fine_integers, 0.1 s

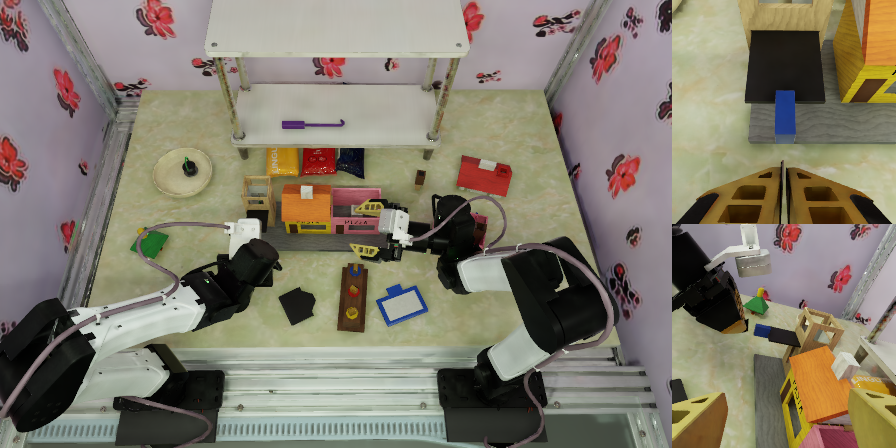R 268 -54 163, 21 97 -9, 92 -17 36, 60. L 257 159 86, 77 -2 -64, -2 -100 0, 3. Camera -166 -4 952, 49 -1 -87, -1 -100 0
26786,-5364,16280,-12636,-14782,-15613,6039,25744,15881,8574,28332,-237,13301,295

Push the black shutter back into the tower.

26766,-5357,16278,-12635,-14781,-15610,5980,26532,15714,8587,28320,-336,13242,264
